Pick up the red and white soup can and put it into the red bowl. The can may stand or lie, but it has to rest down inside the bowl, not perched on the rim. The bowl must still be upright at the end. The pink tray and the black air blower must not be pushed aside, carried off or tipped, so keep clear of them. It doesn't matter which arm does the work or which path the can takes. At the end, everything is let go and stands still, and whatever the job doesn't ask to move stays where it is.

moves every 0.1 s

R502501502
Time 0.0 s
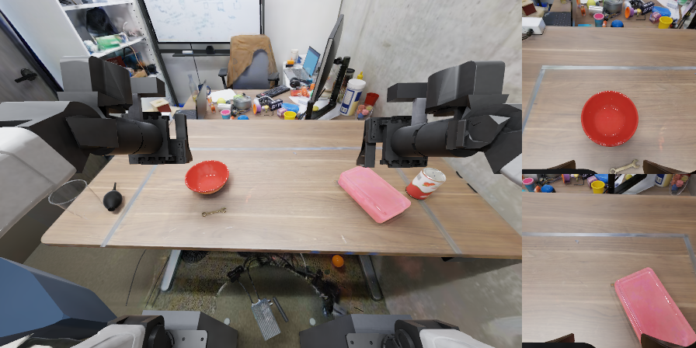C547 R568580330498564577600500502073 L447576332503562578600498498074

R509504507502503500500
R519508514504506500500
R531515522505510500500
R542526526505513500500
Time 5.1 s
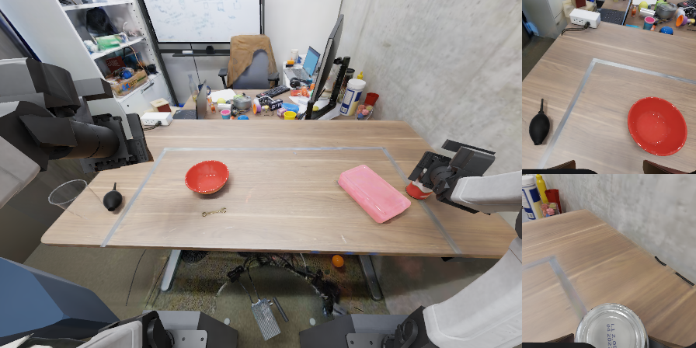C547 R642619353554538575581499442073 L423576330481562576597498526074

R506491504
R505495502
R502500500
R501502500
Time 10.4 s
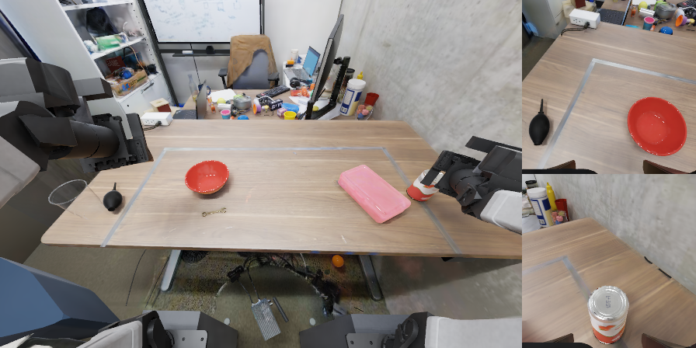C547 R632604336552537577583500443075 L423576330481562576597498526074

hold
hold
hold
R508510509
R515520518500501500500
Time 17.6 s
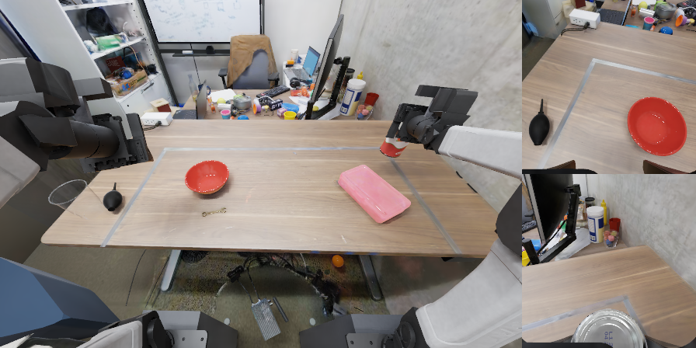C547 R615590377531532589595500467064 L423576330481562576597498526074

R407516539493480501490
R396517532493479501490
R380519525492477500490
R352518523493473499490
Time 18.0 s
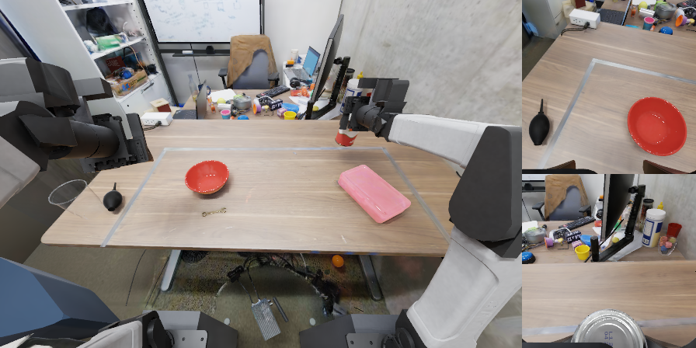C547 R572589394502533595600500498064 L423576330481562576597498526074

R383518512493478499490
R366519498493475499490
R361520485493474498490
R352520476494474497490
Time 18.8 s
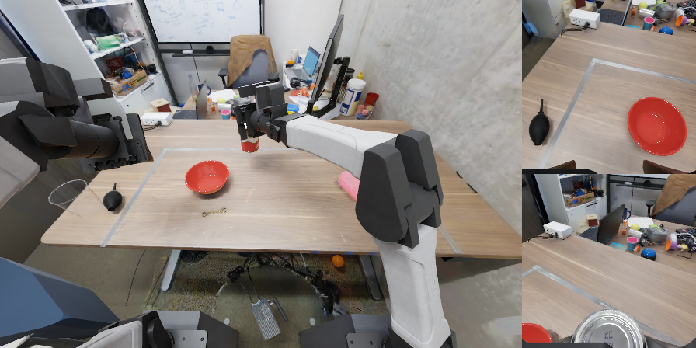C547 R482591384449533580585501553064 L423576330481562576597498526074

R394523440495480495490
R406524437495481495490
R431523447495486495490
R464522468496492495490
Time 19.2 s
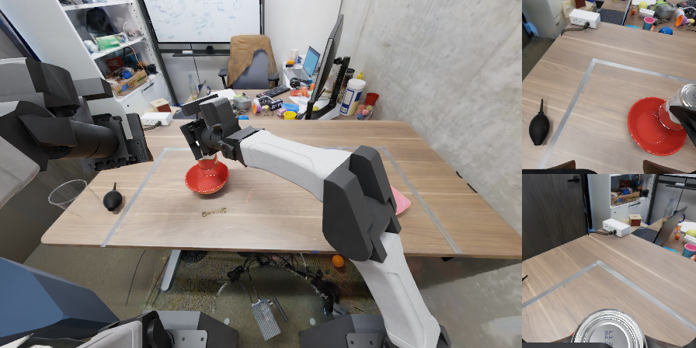C547 R448593363432533565569501572064 L423576330481562576597498526074

R491519489496498495490
R508517504497502495490
R512515507497503495490
R509515504497503495490
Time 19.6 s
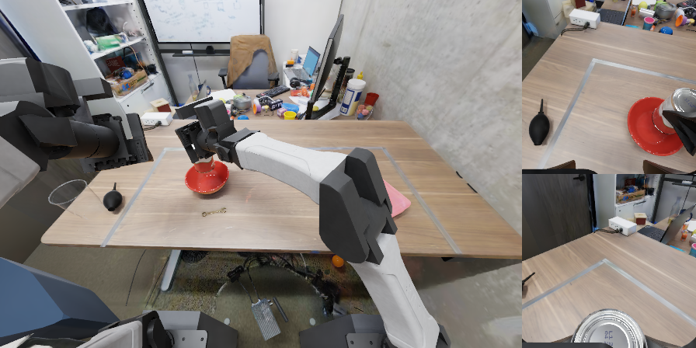C547 R448593363432534565569501572064 L423576330481562576597498526074

R505515500497502495490
R504515499497501495490
R502514498497500496490
R501512498498500497490
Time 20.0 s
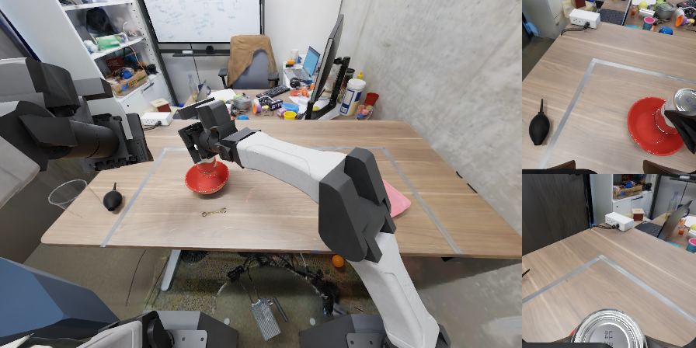C547 R449596363433537565570501571064 L423576330481562576597498526074

R501508498
R500503499
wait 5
R493512502
R487525505
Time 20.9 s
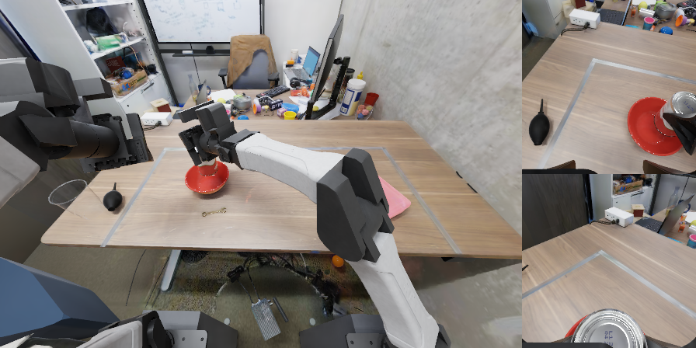C547 R449598363434538565570501571064 L423576330481562576597498526074

R487526506
R489533505
R493529504
R495520505502500502490
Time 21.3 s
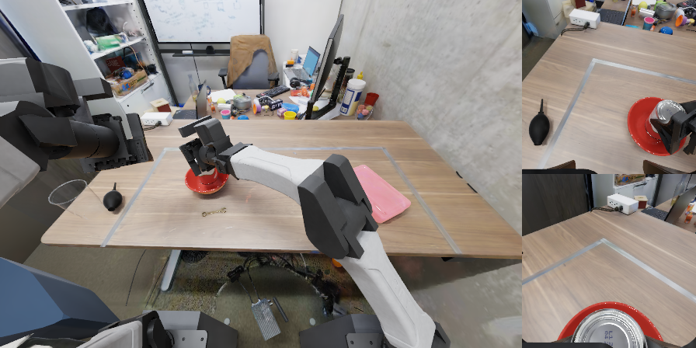C547 R446609363435542563570500572064 L423576330481562576597498526074

R497512506503500503490
R498514505503500502490
R499517504
R500520503
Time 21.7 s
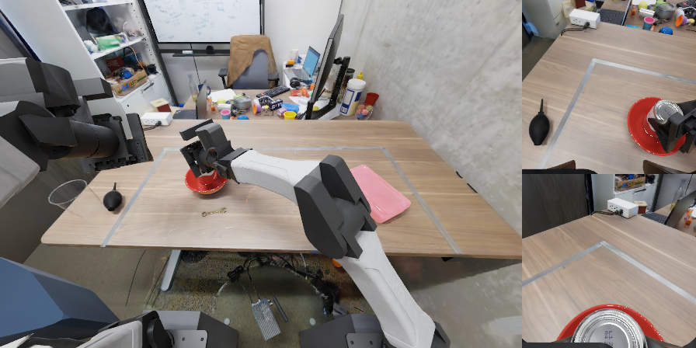C547 R445611364434539564570500572064 L423576330481562576597498526074

R501521502
R501520502
R501518502
R500516502
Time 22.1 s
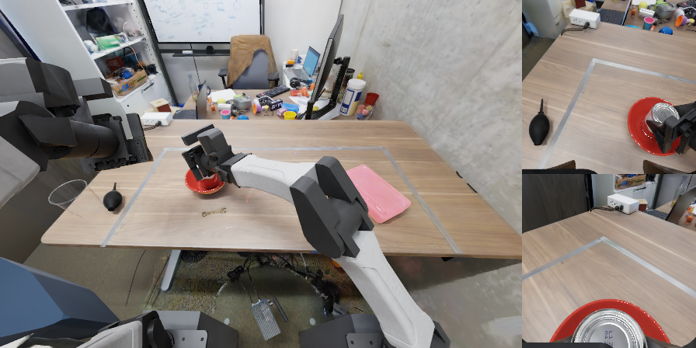C547 R445615364434539564569500572064 L423576330481562576597498526074

R501516502
R501514502
R501513501
R501511501
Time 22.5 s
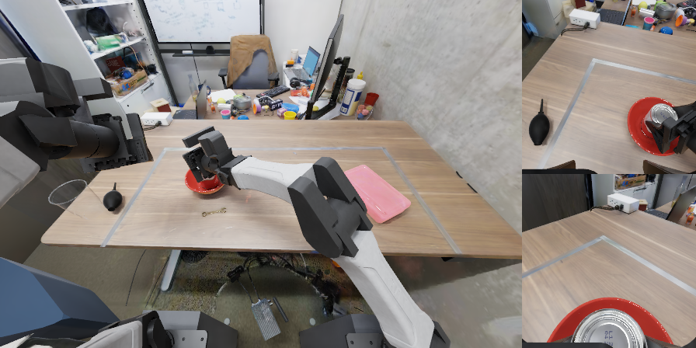C547 R445617364434538564569500572064 L423576330481562576597498526074

R501510501
R501509501
R501509501
R502509501
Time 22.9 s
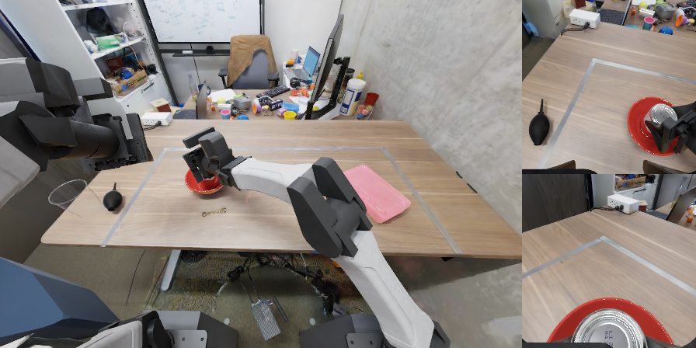C547 R445618364433538564569500572064 L423576330481562576597498526074

R502508500
R502504501
hold
R501500501499500500514
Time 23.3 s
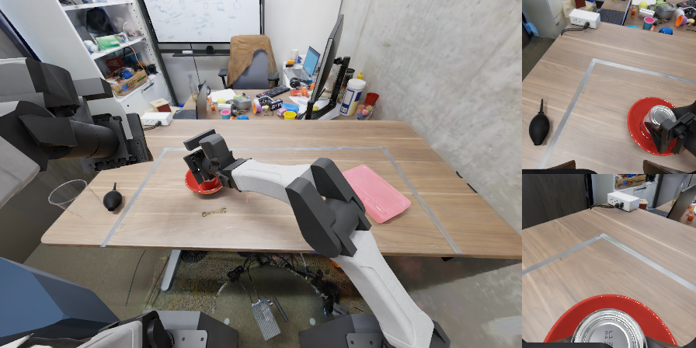C547 R445619364434538564569500572064 L423576330481562576597498526074

R501500501499500500512
R501500501499500500511
R501503499
R503508497497500497500
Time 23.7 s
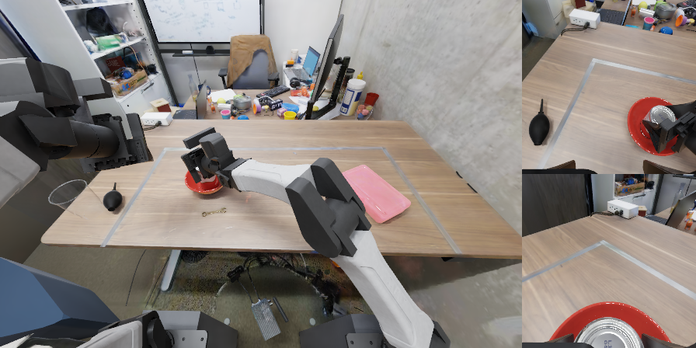C547 R444617365433534565569500572074 L423576330481562576597498526074

R503509496496500497500
R503509496496500497500
R503508497497500497500
R515489485497500498500
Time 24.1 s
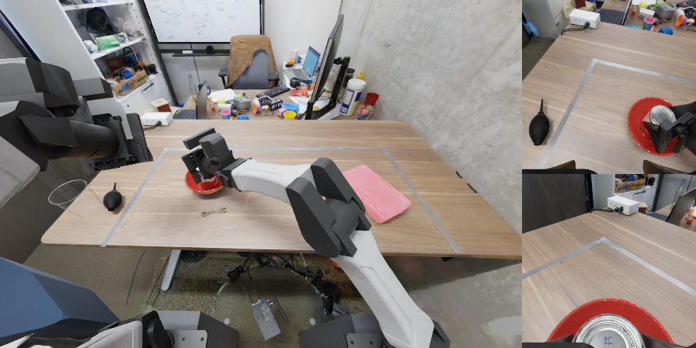C547 R445618364433537565569500572074 L423576330481562576597498526074

R527470474
R537452463
R538430462
R524436476504500505500
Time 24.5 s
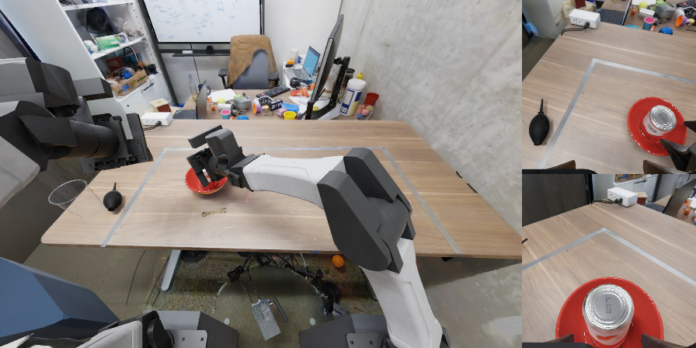C547 R455608354434541563569500572074 L423576330481562576597498526074

R512459488504500504500
R505490494
R504515495497500497500
R505518495497500497500
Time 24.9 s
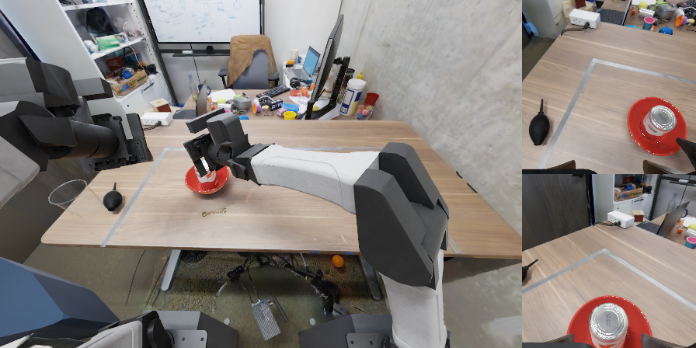C547 R456597353433535565569500572074 L423576330481562576597498526074

R505518496497500497500
R504515496498500498500
R501506498
hold
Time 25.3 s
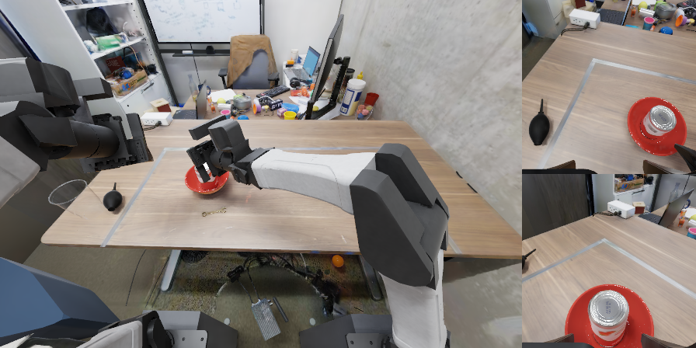C547 R458602352434539564569500572074 L423576330481562576597498526074

R499497501
R499497501
R499497501
R499497501
R499497501
R499497501
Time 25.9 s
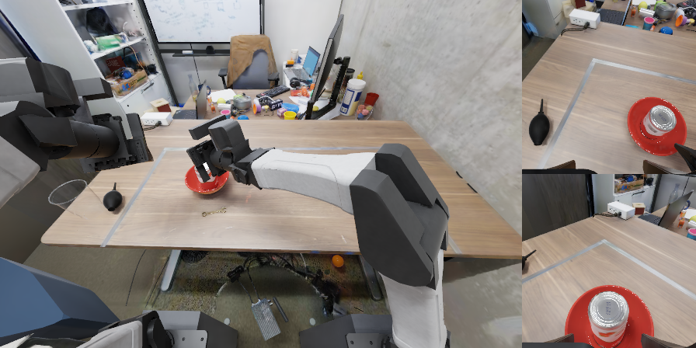C547 R457601352434538564569500572074 L423576330481562576597498526074

R500498501
hold
hold
hold
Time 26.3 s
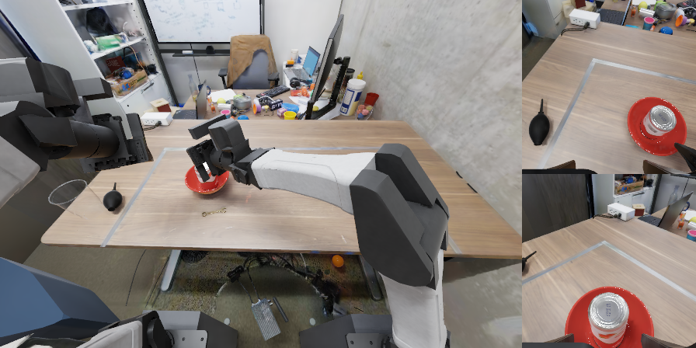C547 R457601352433538564569500572074 L423576330481562576597498526074

hold
hold
hold
hold
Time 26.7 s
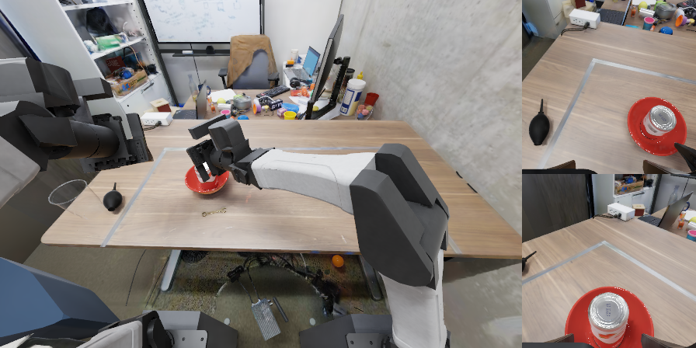C547 R457601352433538564569500572074 L423576330481562576597498526074

hold
hold
hold
hold
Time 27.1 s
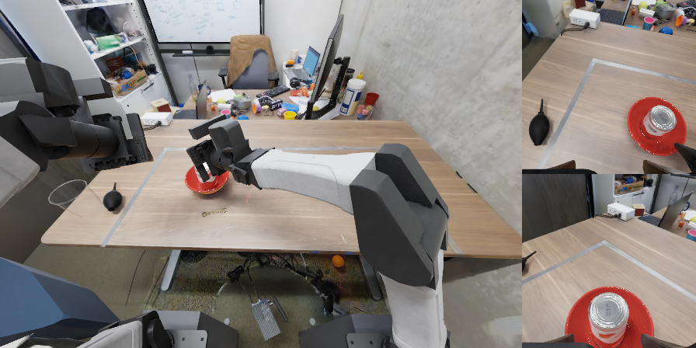C547 R457601352433538564569500572074 L423576330481562576597498526074

hold
hold
hold
hold
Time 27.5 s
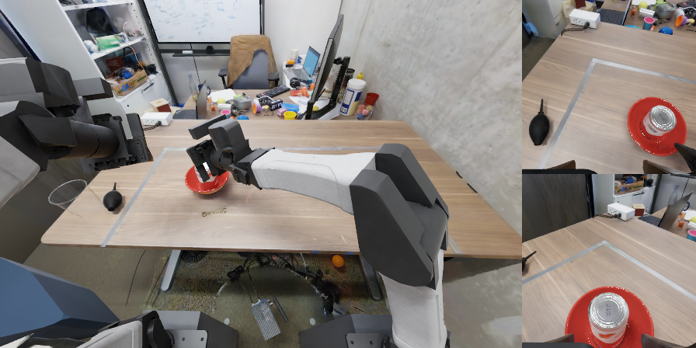C547 R457601352433538564569500572074 L423576330481562576597498526074

done
